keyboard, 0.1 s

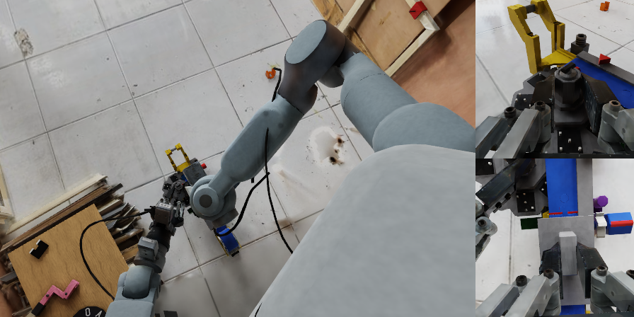R -87 1072 224, -12 98 15, 85 2 53, 14. L -166 1073 275, 23 34 91, 97 0 -24, 22. Camera 1181, 0 95 32, 100 0 0

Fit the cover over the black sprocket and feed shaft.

R> z13 L> z13
